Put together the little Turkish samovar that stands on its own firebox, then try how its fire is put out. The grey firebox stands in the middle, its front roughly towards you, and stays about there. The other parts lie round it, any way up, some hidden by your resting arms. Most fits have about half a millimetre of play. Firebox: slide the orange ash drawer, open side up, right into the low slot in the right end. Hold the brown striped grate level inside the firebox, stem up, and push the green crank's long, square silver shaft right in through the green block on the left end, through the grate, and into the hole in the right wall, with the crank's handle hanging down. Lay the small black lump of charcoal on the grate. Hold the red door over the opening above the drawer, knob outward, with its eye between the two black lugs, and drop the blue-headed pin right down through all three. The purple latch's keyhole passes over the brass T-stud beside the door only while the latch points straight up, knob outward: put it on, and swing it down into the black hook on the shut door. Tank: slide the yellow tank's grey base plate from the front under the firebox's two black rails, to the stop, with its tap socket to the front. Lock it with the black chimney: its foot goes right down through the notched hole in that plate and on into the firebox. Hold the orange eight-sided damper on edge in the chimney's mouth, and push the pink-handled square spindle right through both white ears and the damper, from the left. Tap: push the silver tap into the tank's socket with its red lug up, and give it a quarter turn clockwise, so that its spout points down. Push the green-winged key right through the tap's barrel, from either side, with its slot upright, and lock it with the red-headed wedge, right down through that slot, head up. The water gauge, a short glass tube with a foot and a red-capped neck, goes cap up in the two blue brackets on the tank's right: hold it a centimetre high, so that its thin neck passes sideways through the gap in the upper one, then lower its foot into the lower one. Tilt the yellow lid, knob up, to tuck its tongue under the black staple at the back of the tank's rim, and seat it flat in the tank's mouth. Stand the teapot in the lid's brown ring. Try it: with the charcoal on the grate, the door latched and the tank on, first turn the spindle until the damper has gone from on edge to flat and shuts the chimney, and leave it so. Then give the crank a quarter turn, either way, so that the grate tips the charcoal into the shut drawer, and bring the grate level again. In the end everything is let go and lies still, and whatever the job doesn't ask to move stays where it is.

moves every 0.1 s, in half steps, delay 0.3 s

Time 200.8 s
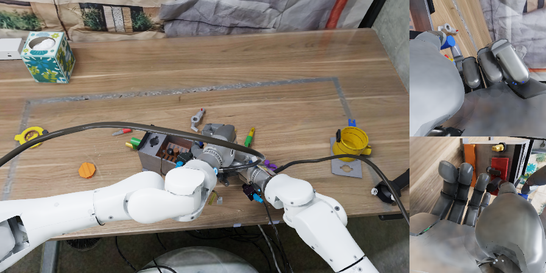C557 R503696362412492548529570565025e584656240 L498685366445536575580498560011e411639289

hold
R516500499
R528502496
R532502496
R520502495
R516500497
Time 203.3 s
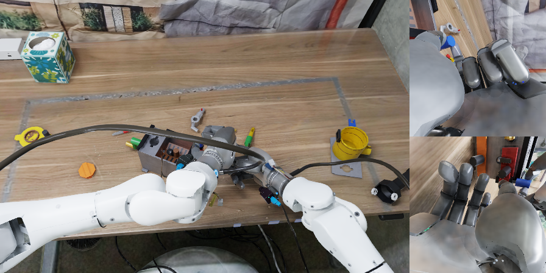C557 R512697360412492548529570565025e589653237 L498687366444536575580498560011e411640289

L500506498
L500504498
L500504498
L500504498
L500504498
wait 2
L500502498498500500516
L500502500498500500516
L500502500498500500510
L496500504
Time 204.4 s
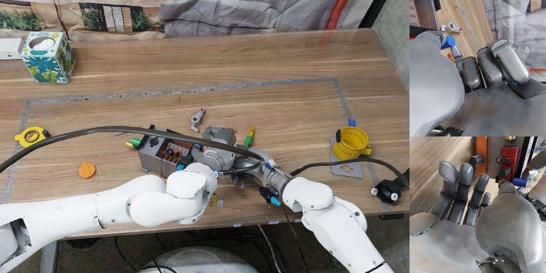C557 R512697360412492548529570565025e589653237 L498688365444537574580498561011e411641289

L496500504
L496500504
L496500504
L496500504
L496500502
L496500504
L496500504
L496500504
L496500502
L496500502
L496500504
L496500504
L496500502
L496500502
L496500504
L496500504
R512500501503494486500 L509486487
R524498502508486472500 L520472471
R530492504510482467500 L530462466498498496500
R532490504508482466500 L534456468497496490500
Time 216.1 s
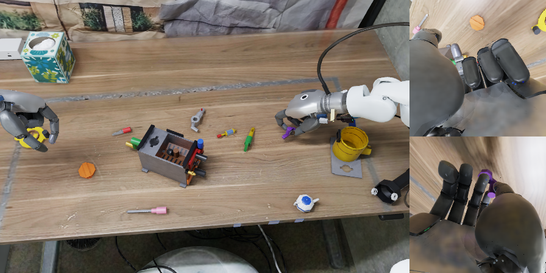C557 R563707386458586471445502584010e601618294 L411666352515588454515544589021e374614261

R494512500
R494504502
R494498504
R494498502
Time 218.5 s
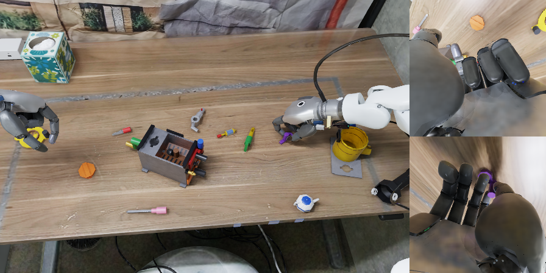C557 R562713386458586470444502583011e597620297 L411666352515588454515544589021e374614261

R506502498
hold
hold
hold
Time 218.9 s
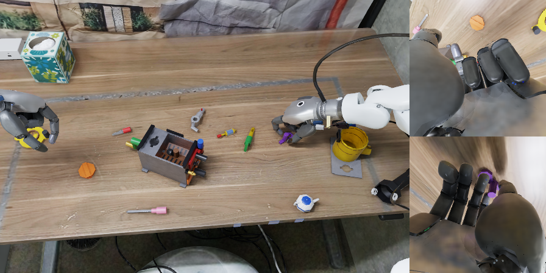C557 R562713386458586470444501583025e598620297 L411666352515588454515544589021e374614261

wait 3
R502478502
R504456504
R503444510502502498500
R503442510
R498462506505512488500
R496480504507524480500
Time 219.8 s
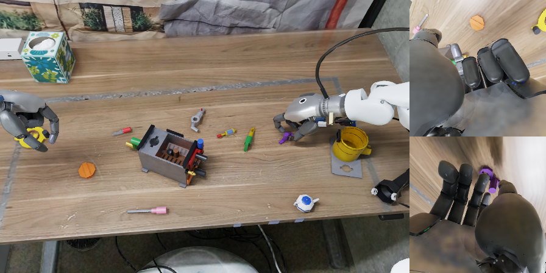C557 R562707386458586470444502583025e601619294 L411666352515588454515544589021e374614261

R485492491507526478500
R481496487505524478500
R479492489505526478500
R478490493507526478500
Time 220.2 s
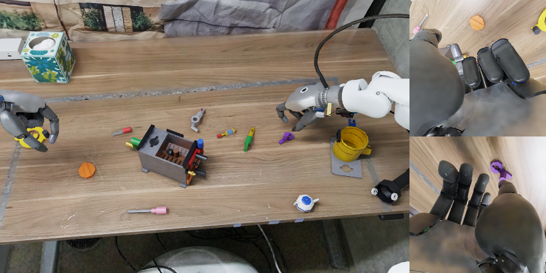C557 R563701388463590478456504590025e607617287 L411666352515588454515544589021e374614261

R474492492507526480500
R474494494507526480500
R468494496505526480500
R466496494505526482500
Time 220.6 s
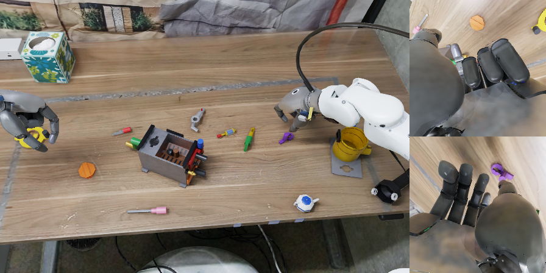C557 R562700388478597490478505597025e610619281 L411666352515588454515544589021e374614261

R466496496507526482500
R468498498507526482500
R472510496503516490500
R480518497
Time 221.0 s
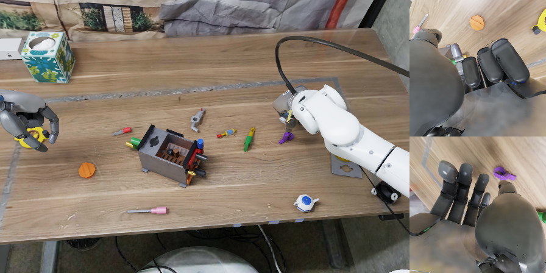C557 R561699387493600498499502600025e605625284 L411666352515588454515544589021e374614261

R500516500500504498500
R504514502
R500516498500504498500
R500518498
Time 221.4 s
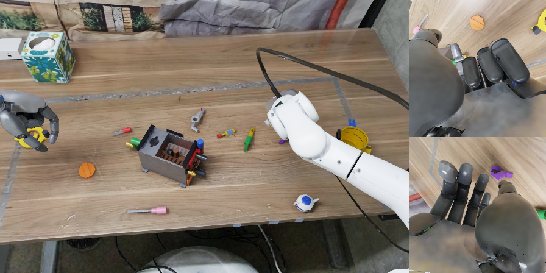C557 R558701387498600500507500600025e599630287 L411666352515588454515544589021e374614261

R498516498
R498510498
hold
hold
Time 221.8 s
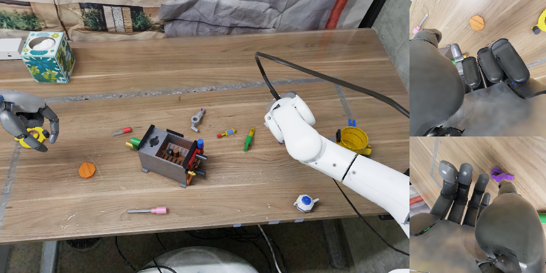C557 R559704387499600500508500600025e598631287 L411666352515588454515544589021e374614261

hold
hold
hold
hold
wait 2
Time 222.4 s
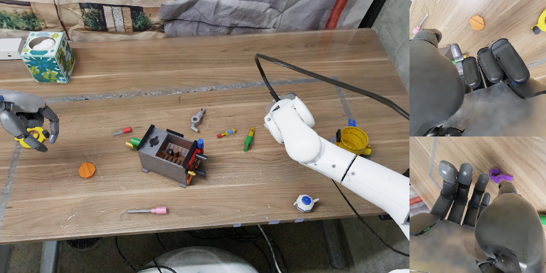C557 R558704387499600500508500600025e598632287 L411666352515588454515544589021e374614261

R506514500500504498500
R510526501500506498500
R510532497
R510528497500504500500
R508520497
R506518496
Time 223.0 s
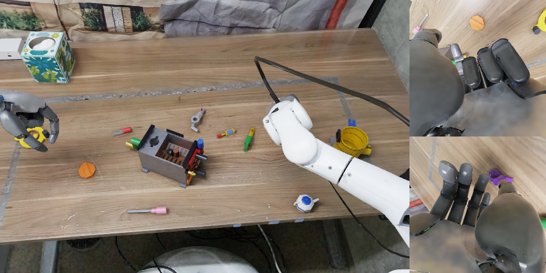C557 R560708387500600501511499599025e597633287 L411666352515588454515544589021e374614261

R506516498500502500500
R506514498
R504514498500504502500
R504512500
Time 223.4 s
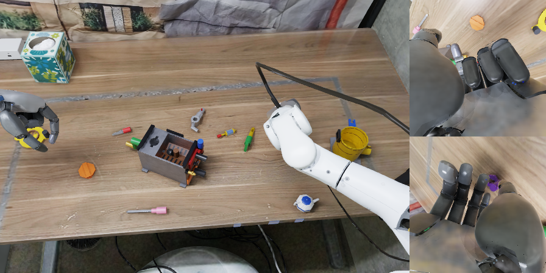C557 R561711387500600501513499599025e596634286 L411666352515588454515544589021e374614261

R504508498498502500473
R502502500500500500473
R500498500500500500493
R500498500500500500493
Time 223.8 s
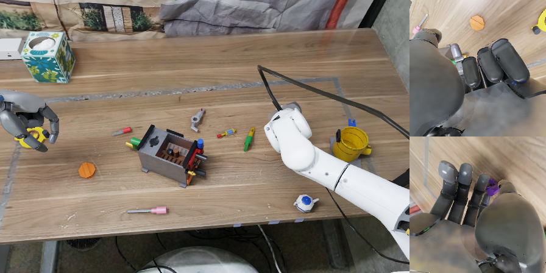C557 R562714386499600501514499599010e595635286 L411666352515588454515544589021e374614261

R502498500500500500493
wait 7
R500486500 L524516505508504499500
R500470500 L549532513516508499500
R500458504 L564544508518512497500
R498468508 L540528501510508499500
R492468499500500504493 L543528493508508497500
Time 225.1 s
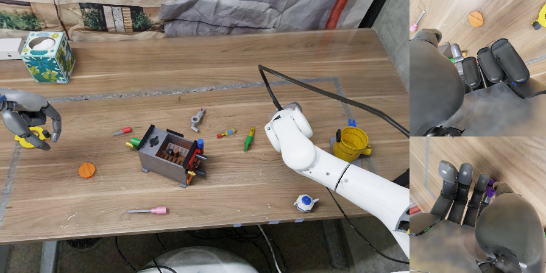C557 R562712386499600500515500599010e596634286 L415669354514590460516538591021e375615261

R489464489498498506493 L554532495514510495500
R487454491499498508493 L569540488514514495500
R492468498 L543526489508508497500
R492482498499498512493 L543522485506508494500
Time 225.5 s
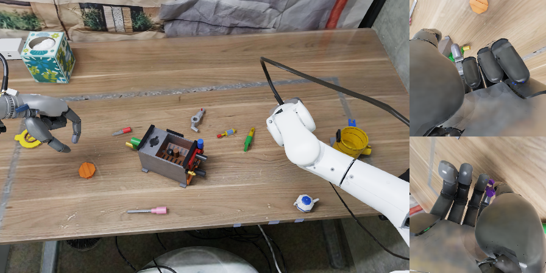C557 R561707385497600499514501599010e598632286 L423673355514593467522529593021e376619259

R491490491495498520493e527474492 L553528483510510495500
R495484492495498522493e531470488 L569534478512512493500
R502484500499500512493 L545524481506508494500
R498484500499500514493 L543522479504508494500
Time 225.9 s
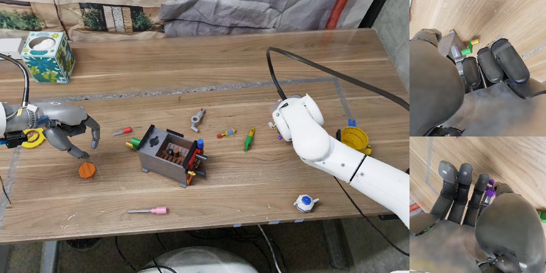C557 R558702383489599496513505599010e601630285 L433678354515595474529521594021e377623257

R489492489495500522493 L554524477508508493500
R493490490495500524493 L570530468511510489500
R500490496499500514493 L544522475504508494500
R496492494499500514493 L542520473504508494500
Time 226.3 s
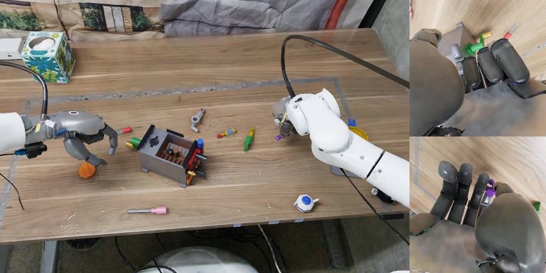C557 R556700381476597493511510599010e605626283 L443683351518596480535513593021e379627255

R485494485497502520493 L552520473509508491500
R487492485497502524493 L567526462509510489500
R497494492497502514493 L542520473504506494500
R499494492497502514493 L542516471502506492500
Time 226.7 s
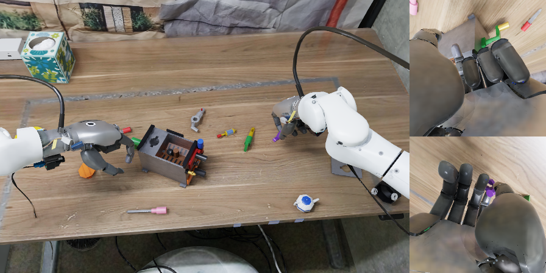C557 R554699378461592490509515598010e609623279 L455687347523596486541503591021e381631252

R487494485497504520493 L552518467507508490500
R491496483497506522493 L565524454507512488500
R497498490497504514493 L542518469502508492500
R493498490497504514493 L540516468502506492500
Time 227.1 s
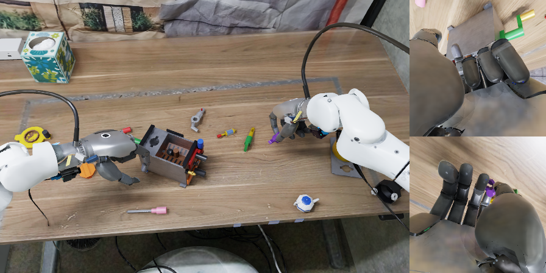C557 R551697375449585488508519598010e611622276 L464690342527596490546496589021e383635249

R487496485497506520493 L548516465507506488500
R485496479497506524493 L563522450505510486500
R495500488497504514493 L540516464502506492500
R495500488497506512493 L536514466502506492500
